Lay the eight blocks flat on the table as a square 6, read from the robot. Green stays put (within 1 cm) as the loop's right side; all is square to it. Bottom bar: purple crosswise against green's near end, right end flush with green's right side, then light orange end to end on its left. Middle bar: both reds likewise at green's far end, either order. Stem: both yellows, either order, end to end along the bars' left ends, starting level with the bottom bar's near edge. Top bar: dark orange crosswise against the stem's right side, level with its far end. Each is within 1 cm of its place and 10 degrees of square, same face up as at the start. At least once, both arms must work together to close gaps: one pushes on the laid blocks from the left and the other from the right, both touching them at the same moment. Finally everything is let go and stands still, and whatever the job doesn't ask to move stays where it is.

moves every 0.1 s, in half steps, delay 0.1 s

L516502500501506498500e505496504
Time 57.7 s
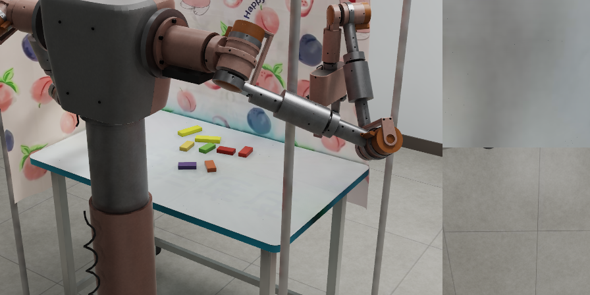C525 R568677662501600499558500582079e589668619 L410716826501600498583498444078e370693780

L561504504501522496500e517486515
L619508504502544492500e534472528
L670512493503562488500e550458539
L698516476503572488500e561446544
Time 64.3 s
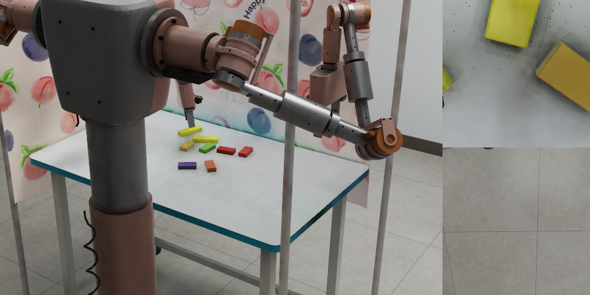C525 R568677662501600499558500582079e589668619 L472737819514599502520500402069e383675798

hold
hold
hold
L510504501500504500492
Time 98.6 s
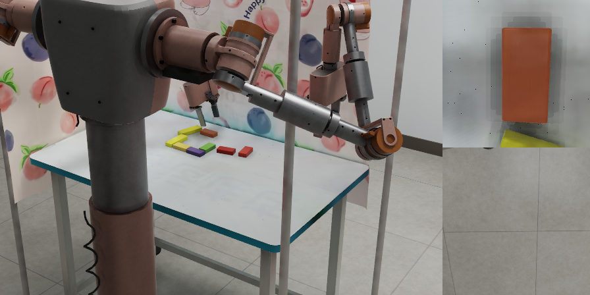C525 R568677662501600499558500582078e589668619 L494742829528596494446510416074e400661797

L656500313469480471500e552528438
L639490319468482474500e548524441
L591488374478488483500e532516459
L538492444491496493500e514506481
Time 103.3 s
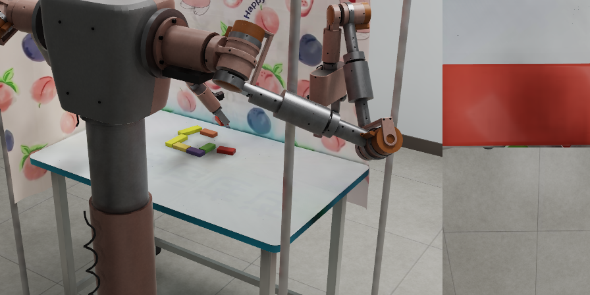C525 R568677662501600499558500582078e589668619 L502730809554582520535500406060e382689783

L495508505500492500500
L489516509500484500500
L487520509499480502500
L487520509500480500500
L487520509500482500500
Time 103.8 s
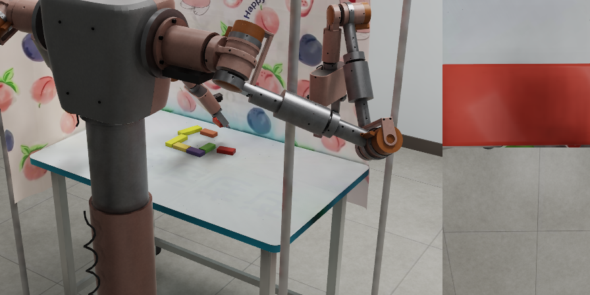C525 R568677662501600499558500582078e589668619 L500733811551581527547499412060e382691780

L485522508500482500500
L487522509500480500500
L487524509500480500500e503506490
L490522508500480500500e504502493
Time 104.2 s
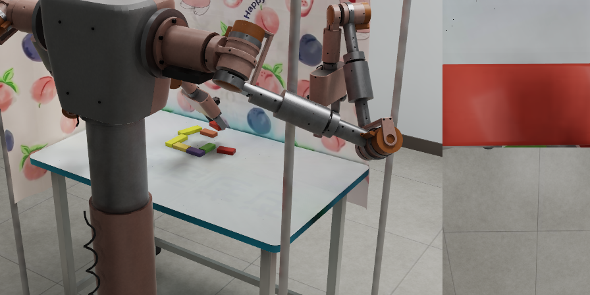C525 R568677662501600499558500582078e589668619 L497738814547581534561498421060e383694775

L490522508501482502500
L490524508499480502500
L492524506500480500500
L493524504500482500500
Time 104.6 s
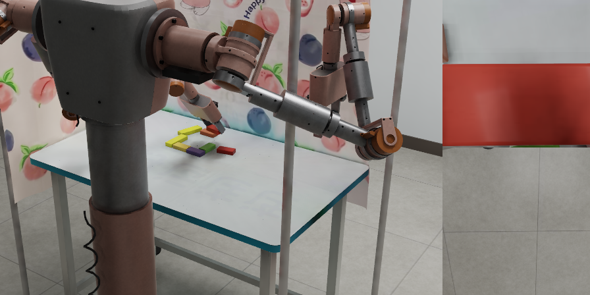C525 R568677662501600499558500582078e589668619 L495743815541582541572499431060e384694773

L493526504500482500500e510500492
L495526503500480500500e514496495
L497526503501480502500
L499524502501490502500
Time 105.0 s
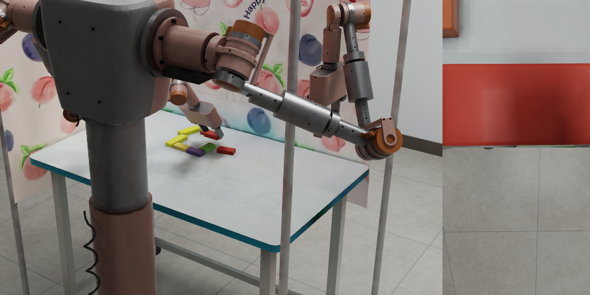C525 R568677662501600499558500582078e589668619 L493748816535582545581499441060e386695770

L501524498
L497522495
L496518493
L495512495e492500506
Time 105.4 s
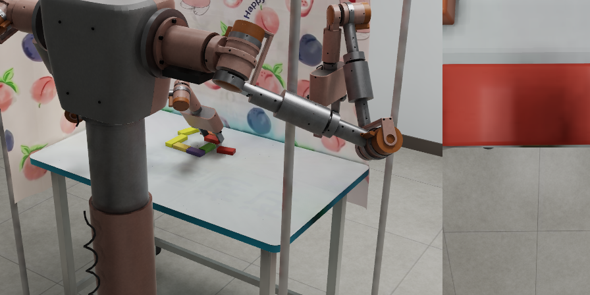C525 R568677662501600499558500582078e589668619 L493752815534582546581499442060e387695769

L497508497e493498509
L498504499500500500514
L500502500500500500510
hold
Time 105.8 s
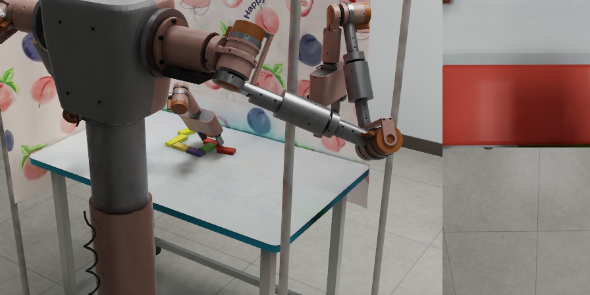C525 R568677662501600499558500582078e589668619 L493753815533582546581499442071e386695769

hold
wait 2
L500488500
L500478500
L500466500
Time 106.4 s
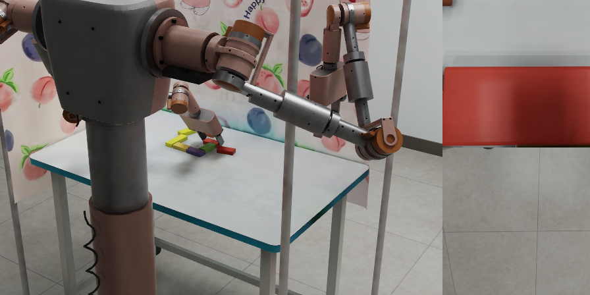C525 R568677662501600499558500582078e589668619 L493750815533582546581500442070e386695770

L500460500
L506470493498514501491
L508482486495528503491
L509486482493532504487
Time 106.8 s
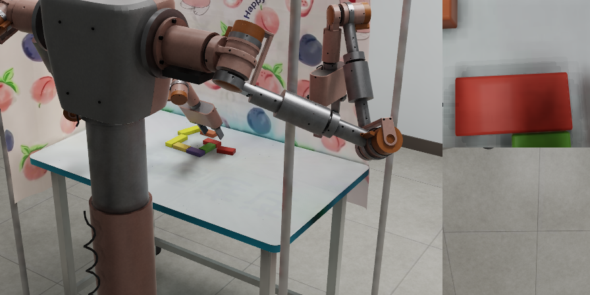C525 R568677662501600499558500582078e589668619 L493746813536584541575500434063e385694773

L512482478492532506490
L513478477495532505487
L513478477495534505489
L513482475494534507500
